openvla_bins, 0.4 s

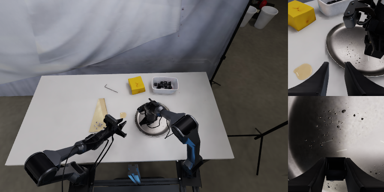R 43 177 1055, 1 52 85, 84 -46 28, 26. L -127 154 941, 55 -33 76, 79 51 -35, 21. Camera 1026, 0 -53 -85

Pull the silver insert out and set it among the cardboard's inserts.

118 115 112 119 131 182 0 145 124 127 138 138 130 54
